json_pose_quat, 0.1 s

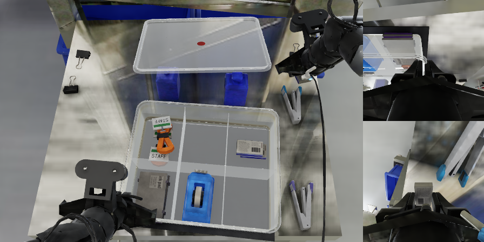R 529 -240 17, 35 10 -93, -25 97 0, 29. L 199 138 66, 57 -4 -82, 7 100 0, 3. Camera 7 -14 705, 49 6 -87, 4 -100 -5
{"right": {"position": [0.529, -0.240, 0.017], "rotation": [0.182, -0.126, 0.975, 0.026], "gripper": 0.029}, "left": {"position": [0.199, 0.138, 0.066], "rotation": [0.299, 0.034, 0.954, -0.011], "gripper": 0.003}}

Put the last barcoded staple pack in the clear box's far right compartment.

{"right": {"position": [0.529, -0.241, 0.026], "rotation": [0.182, -0.126, 0.975, 0.025], "gripper": 0.018}, "left": {"rotation": [0.300, 0.033, 0.953, -0.011], "gripper": 0.000}}
